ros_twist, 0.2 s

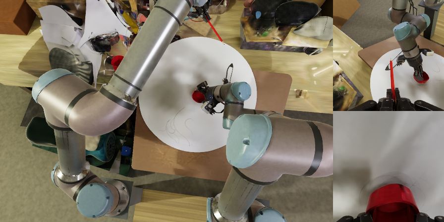R 547 -48 13, 27 51 -82, -71 -46 -52, 54. L 658 -30 429, -10 -47 -88, -62 72 -32, 6. Camera 82 0 982, 35 11 -93, 13 -99 -7

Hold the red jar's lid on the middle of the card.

right_twist: {linear: {x: -0.009, y: 0.009, z: -0.008}, angular: {x: 0.01, y: 0.02, z: 0.01}}
right_gripper: {position: 0.088}
left_twist: {linear: {x: 0.000, y: 0.000, z: 0.000}, angular: {x: 0.00, y: 0.00, z: 0.00}}
left_gripper: {position: 0.000}
